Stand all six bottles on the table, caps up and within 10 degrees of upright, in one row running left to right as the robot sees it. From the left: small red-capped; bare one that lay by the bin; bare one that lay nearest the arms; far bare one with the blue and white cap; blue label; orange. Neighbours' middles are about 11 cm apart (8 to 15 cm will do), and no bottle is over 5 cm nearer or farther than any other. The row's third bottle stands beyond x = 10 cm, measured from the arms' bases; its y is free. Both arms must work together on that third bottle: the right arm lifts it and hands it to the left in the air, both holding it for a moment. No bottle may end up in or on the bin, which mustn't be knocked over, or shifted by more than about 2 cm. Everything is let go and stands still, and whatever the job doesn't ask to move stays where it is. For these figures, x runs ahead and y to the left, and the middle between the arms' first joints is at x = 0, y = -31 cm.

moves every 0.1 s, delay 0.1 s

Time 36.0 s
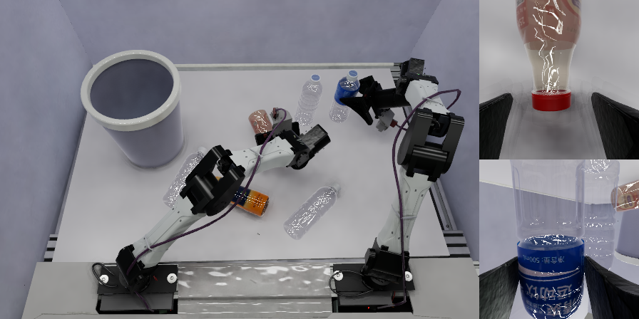C560 R581713428431563536452497412065 L525736393470559575593502536087

R495507493499498503490 L497512512
R495506493499498503522 L497510510
R495507493499498503522 L497509509
R495506493499498503519 L498507508499501499460
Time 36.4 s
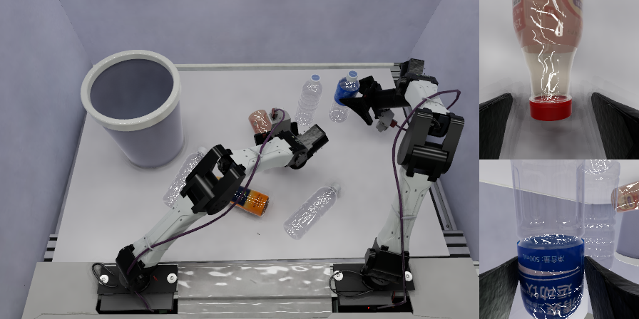C560 R581714428431563536452498412075 L524738394470559575593502536087

R495506493499498503500 L498506507499501499460
R495506493499498503500 L499505507499501499460
R495506493498498503500 L498505506499501499472
R495507493498498503500 L498505506499500499476
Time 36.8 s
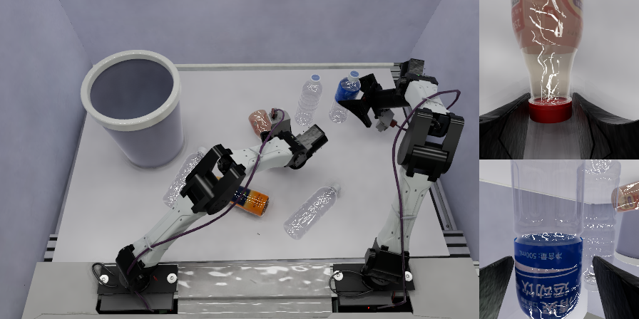C560 R581714428431563536452498412086 L524738394470558575593502535042

R495506493498498503500 L498505506499500499481
R496506493498498503500 L498504506499500499482
R495506493498498503500 L498504506499500499482
R495506493498498503500 L498505506
R496506493498498503500 L498504506
R496506493498498503500 L498504506
R495506493498498503500 L498504506
R495506493498498503500 L498505506
R495506493498498503500 L498504506
R495506493499498503500 L499504506
R495506493498498503500 L499505505
R496506493498498503500 L499504505
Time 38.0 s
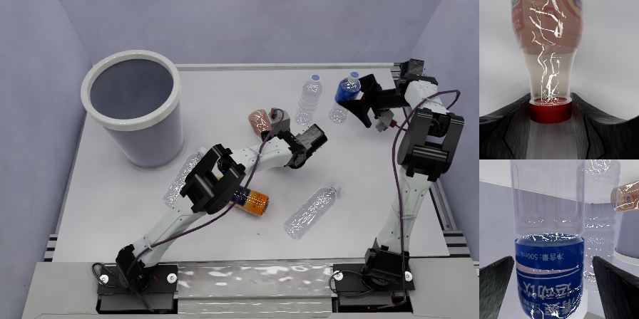C560 R580714427431563536452497412086 L524738395470558575593502536040

R497504494499498502500 L499504505
R497505494499498502500 L499504505
R497504494 L500504505
R497504495 L500505505
R497505495 L500504504
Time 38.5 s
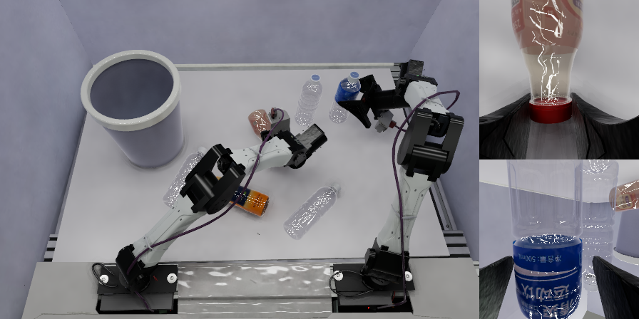C560 R580714427430562536452497412086 L524738395470558575593502536040

R497505495 L500504504
R497504495 L500504503
R497504495 L500504503
R497504495 L500504503
R497504495 L500505503
R497504495 L500504503
R497504495 L500504503
R497504495 L501504502
R498504495 L501504501
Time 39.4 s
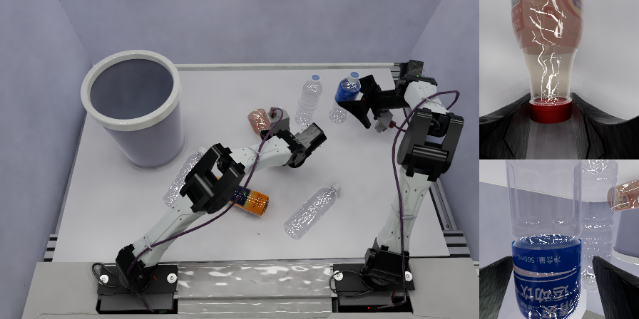C560 R580714427430562535453497412086 L523738396470558576593502536040

R498503496 L501504501
R499502497 L501504501
R499502498 L501504501
R499502498 L501504501
R503500496 L501504501
R507497493 L501504501
R516492489 L501498500
